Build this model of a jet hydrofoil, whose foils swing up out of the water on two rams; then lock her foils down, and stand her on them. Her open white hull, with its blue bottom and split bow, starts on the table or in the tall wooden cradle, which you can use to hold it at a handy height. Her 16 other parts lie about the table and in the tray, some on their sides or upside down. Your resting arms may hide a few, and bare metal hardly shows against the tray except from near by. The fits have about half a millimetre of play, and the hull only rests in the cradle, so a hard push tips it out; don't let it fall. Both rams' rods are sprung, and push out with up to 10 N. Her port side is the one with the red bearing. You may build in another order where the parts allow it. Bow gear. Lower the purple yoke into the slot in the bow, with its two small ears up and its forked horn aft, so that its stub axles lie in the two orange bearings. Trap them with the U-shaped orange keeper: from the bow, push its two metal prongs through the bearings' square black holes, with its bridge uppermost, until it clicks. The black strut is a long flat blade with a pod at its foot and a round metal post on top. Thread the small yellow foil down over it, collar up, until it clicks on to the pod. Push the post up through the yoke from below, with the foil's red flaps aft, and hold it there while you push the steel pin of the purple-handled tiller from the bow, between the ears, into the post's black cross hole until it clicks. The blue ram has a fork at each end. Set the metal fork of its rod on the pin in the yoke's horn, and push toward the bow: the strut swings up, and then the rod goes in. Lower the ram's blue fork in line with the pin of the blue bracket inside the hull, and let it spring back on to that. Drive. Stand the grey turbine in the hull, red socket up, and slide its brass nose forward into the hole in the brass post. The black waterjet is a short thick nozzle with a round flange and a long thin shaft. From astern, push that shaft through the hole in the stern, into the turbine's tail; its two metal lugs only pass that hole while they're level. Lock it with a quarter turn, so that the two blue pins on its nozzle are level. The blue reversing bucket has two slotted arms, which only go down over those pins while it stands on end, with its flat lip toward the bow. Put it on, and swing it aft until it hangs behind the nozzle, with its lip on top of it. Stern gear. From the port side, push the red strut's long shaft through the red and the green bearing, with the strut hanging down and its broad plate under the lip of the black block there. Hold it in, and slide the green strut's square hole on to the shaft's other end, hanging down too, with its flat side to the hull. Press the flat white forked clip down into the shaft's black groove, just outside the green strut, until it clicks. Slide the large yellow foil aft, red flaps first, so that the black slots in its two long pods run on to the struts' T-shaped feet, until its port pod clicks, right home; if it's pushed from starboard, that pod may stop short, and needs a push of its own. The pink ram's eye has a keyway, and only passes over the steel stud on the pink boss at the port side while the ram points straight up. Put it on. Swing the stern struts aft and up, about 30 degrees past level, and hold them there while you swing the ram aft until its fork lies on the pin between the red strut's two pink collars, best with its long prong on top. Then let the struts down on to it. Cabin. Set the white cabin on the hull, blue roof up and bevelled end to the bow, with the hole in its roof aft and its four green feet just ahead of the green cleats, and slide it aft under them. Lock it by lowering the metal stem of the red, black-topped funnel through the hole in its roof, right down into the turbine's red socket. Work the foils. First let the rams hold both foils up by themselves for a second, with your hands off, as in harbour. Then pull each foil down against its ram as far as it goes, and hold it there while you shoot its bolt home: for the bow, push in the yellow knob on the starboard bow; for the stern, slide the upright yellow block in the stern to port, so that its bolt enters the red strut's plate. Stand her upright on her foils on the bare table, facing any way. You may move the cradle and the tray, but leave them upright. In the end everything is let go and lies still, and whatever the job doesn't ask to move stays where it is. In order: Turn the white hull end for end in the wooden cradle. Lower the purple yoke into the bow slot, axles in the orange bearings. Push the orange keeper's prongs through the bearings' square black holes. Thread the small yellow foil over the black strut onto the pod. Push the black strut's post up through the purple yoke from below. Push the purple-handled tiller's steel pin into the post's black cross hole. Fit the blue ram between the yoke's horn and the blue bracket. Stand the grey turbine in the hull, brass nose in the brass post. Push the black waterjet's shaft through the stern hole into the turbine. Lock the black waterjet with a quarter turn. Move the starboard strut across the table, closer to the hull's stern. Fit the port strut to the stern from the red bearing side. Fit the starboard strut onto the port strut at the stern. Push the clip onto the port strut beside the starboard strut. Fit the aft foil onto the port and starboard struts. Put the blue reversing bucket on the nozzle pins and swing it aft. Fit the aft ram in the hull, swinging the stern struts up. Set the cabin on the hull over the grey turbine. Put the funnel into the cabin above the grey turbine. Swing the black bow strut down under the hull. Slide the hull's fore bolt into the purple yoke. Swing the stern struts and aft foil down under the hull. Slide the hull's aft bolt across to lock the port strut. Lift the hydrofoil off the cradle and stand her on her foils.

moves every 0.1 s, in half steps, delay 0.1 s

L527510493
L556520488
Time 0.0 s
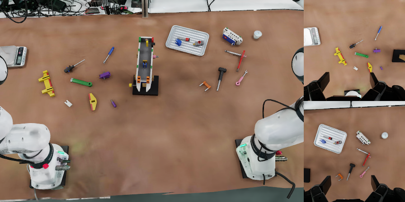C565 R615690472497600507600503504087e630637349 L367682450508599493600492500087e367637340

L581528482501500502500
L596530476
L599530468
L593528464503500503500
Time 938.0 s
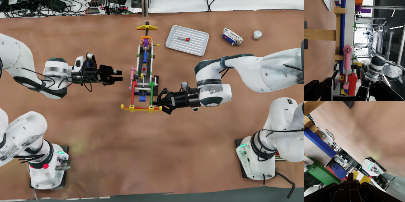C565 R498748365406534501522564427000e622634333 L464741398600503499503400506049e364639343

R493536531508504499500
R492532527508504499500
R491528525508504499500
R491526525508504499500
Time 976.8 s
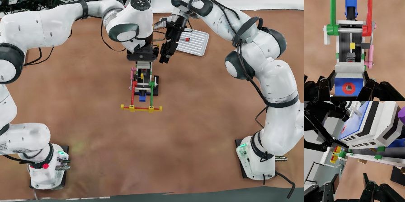C565 R513738416466543416468578554057e592669378 L489733412500600501400500501061e383648359

L506514493495510498490
L506514493495510498490
L506514493495510498490
L506514493495510498490
L507514495495508498490
L507510495497506497490
L506506498
hold
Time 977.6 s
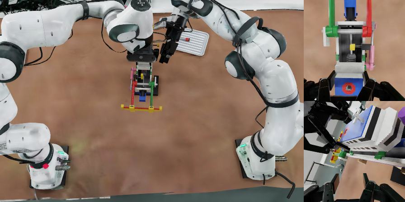C565 R513738416466543416468578554057e592669378 L490735412500600499400500503061e382649360

hold
hold
hold
hold
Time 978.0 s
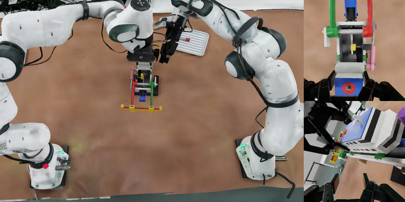C565 R513738416466543416468578554057e592669378 L490735412501600499400501504061e382650360

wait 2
L498502501
L498506501501498502490
L497508499502496504490
L497508499500494504490
L500510500499494503490
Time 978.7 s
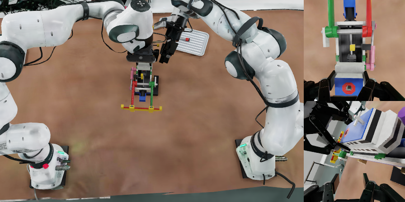C565 R513738416466543416468578554057e592669378 L490735412500600499400500505061e382650360

L500510500499494503490
L500508500501494502490
L502508499501494502490
L503506501501494502490
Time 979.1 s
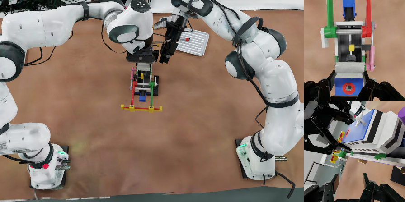C565 R513738416466543416468578554057e592669378 L490736411500600499400500505061e382650361

L503504501501494502490
L503504503501494502490
L503504501501494502490
L503504501501494502490
L503504501501494502490
L503504501501494502490
L503504501501494502490
L503502501501494502490
L504502500
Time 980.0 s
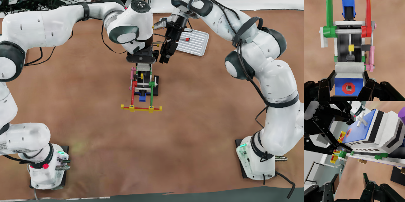C565 R513738416466543416468578554057e592669378 L490737411500600499400500504061e382650361

L504498500
L503496501
L503496503
L502496504
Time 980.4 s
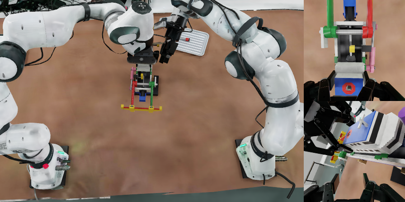C565 R513738416466543416468578554057e592669378 L490737411499600499400499503061e383650361

L502496504
L503496503
L503496503
L503496503
L503496503
L503496503
L503496503
L503494503
L501496502
L500498500
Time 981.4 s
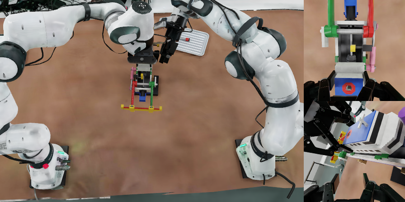C565 R513738416466543416468578554057e592669378 L490737411499600499400499503061e383650361

L498502501
L498504501
L498506501
L499508498
L501508497
L501510497
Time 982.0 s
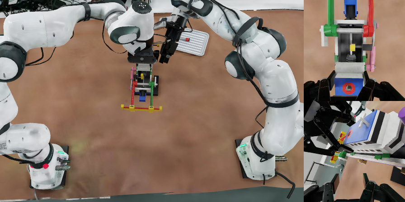C565 R513738416466543416468578554057e592669378 L490737412499600500400499502061e383650361

L501510497
L501510497
L501512497
L499512498
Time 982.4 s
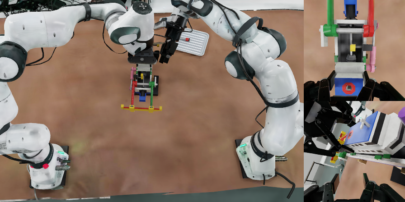C565 R513738416466543416468578554057e592669378 L490738412499600500400499502061e383650361

L500500500
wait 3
L497500499
L494500500
L491500499
L489502500
L487502501
L487502499
L488502498
L488502496
L488502496
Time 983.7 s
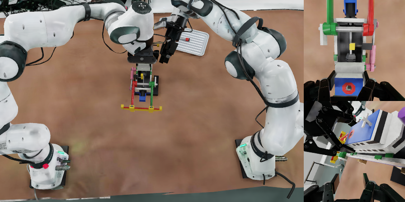C565 R513738416466543416468578554057e592669378 L490738412499600500400499502061e383650361

L487502495
L487502495
L487502495
L487502495
L487502495
L487502495
L490502496
L492500497
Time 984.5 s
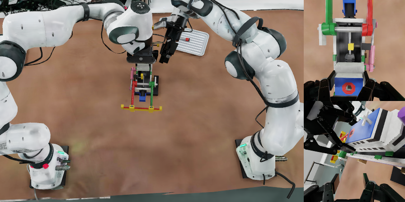C565 R513739416466543416468578554057e592669378 L489738412500600499400500502061e382650361

L494500496
L497498497
L497498497
L497498497
L497498497
L497498497
L497498497
L497498497
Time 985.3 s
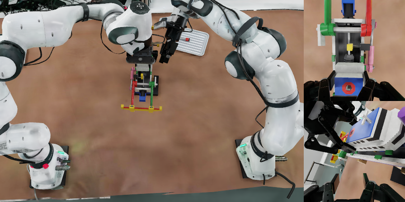C565 R513739416466543416468578554057e592669378 L489738412500600499400500502061e382650361

hold
hold
hold
hold
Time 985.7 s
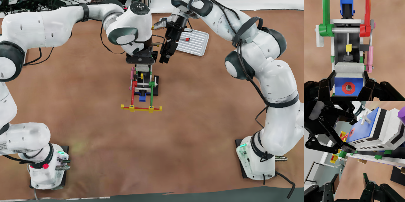C565 R513739416466543417468578554057e592669378 L488738412499600500400499503061e382650360

L504498500
L506500500
L511500500
L513502499
L514502498
L515502500
L517502500
L519502499
L519502499
L519502499
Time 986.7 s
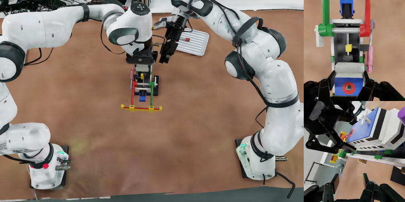C565 R513739416466544417468578554057e592669378 L488739412499600500400499503061e382649360

L519502499
L519500499
L517500500
L515500500
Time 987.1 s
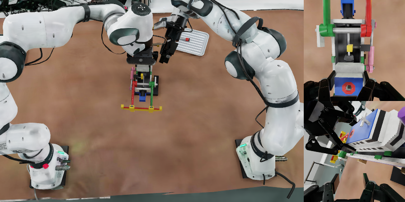C565 R513739416466544417468578554057e592669378 L489739412498600500400498503061e383650360

L513500501
L513500501
L513500499
L513500499
L513500499
L511500500
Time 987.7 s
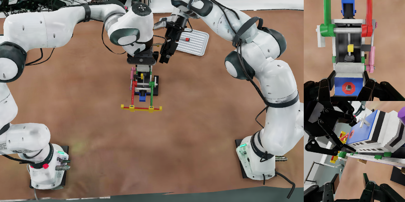C565 R513739416466544417468578554057e592669378 L489739412498600500400498503061e383650360

L511500500
L511500500
L511500500
L511500500
L511500500
L509502501
L504502500
hold
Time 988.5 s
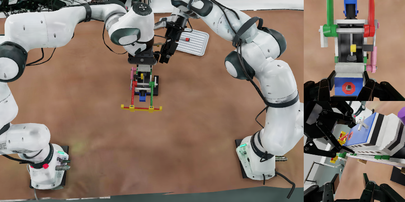C565 R513739416466544417468578554057e592669378 L491738412499600500400499503061e383650361

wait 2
L498498501
L496492500
L495488498
L495484498
L496486495
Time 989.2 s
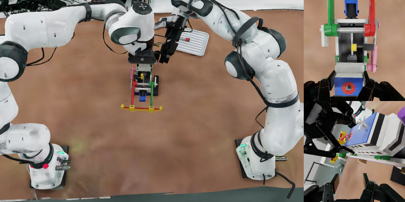C565 R513739416466544417468578554057e592669378 L491738412500600500400500503061e384650361

L496488495
L495492493
L495494493
L493494494
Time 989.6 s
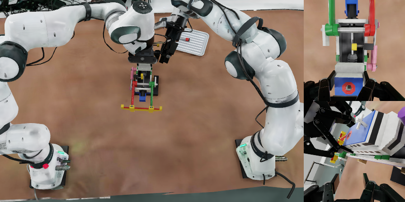C565 R513739416466544417468578554057e592669378 L491737412499600500400499503061e384650361

L493494494
L493494494
L495494493
L495494493
L496494495
L494494496
L495494498
L495494498
L495494498
L495496498
L494496496
L495496498
L495496498
L495496498
L495496498
L495496498
L495496498
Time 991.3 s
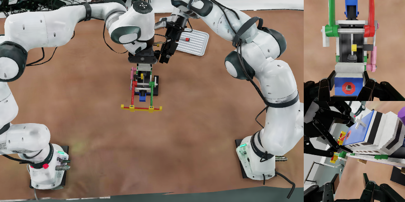C565 R513739416466544417468578554057e592669378 L491737412499600499400499503061e384650361

L496498500
hold
hold
hold
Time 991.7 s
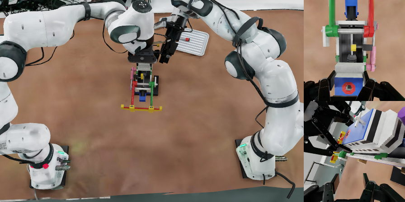C565 R513739416466544417468578554057e592669378 L490736412499600499400499502061e383650361

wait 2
L499502498498500501490
hold
L499502498496500500490
hold
L502500499495502498490
hold
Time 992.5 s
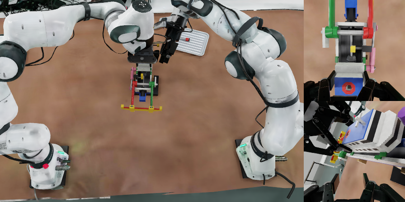C565 R513739416466544417468578554057e592669378 L490737411499600498400499502061e383650361

L503500503495504498490
L503500503497504497490
L503500503497506497490
L505500502497506497490
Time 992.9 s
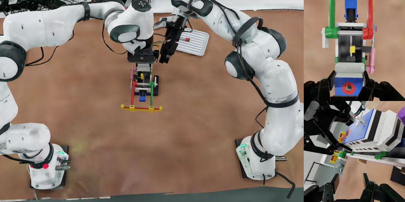C565 R513739416466544417468578554057e592669378 L490737411499600497400499501061e383650361

L505500502497506499490
L505502502497506499490
L505502502497506499490
L506502504497506497490
L506502504497506497490
L506502504497506497490
L506502504497506497490
L506502504497506497490
L508502503497506497490
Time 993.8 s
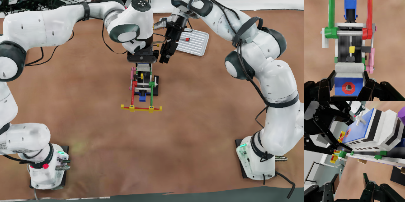C565 R513739416466544417468578554057e592669378 L489737411499600496400499502061e383650361

L505500502
L504500500
hold
hold
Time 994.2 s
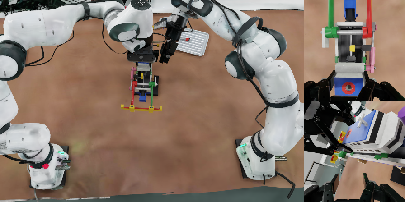C565 R513739416466544417468578554057e592669378 L490737411500600495400500503061e383651362

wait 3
L500502500
L500504500
L501506502
L501508502
L501510502
L501510502
L501510502
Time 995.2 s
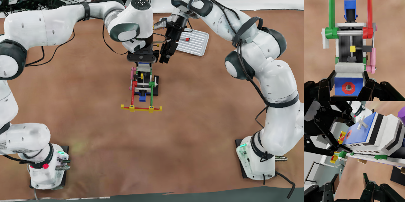C565 R513739416466544417468578554057e592669378 L490737411500600494400501504061e383651363

L501510502
L499510503
L500512504
L500514504
L500516504
L500514504
L500514504
L500514504
L500514504
L500514504
L502514504
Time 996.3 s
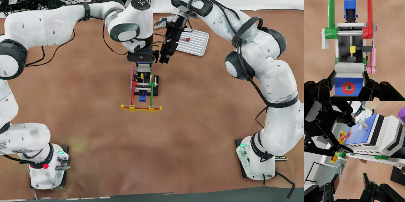C565 R513739416466544416468578554057e592669378 L490738411500600494400501504061e382652363

L502512504
L501510502
L502508504
L502504504
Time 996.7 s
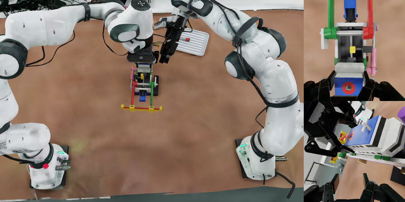C565 R513739416466544416468578554057e592669378 L490739411501600493400501504061e382652364

L502504504505500502490
L502504504505500502490
L502504504505500502490
L502504504505500502490
L502504504505500502490
L502502504
L500502504
L500500500500500500490
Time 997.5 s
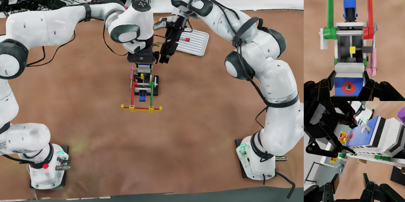C565 R513739416466544416468578554057e592669378 L490739411500600493400500504061e383652363

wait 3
L501502497
L500506496
L501506491
L500506489
L500506485
L501504480
L499504477
L500504474
L499504470
L500506468
L500506468
L500506468
L501506470
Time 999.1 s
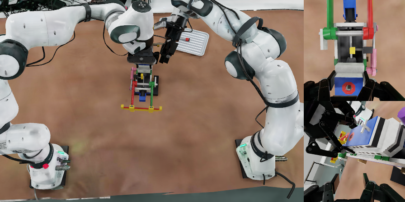C565 R513739416466544416468578554057e592669378 L490739410500600494400500505061e383652363

L499506470
L499506470
L499506470
L499506470
L499506470
L500506468
L499506466
L499506461
L499506460
L499506460
L499506460
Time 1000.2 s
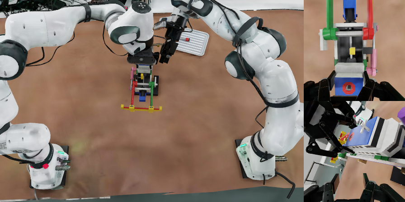C565 R513739416466544417468578554057e592669378 L490739410500600495400500505061e383651362

L499506460
L499506460
L499506460
L499506461
L499506461
L499506461
L501506470
L500506478498498501490
L500506478
L500508485
L501508491
L500508494496500502490
L502510499
L502510506
L500510506494500502490
L500510506
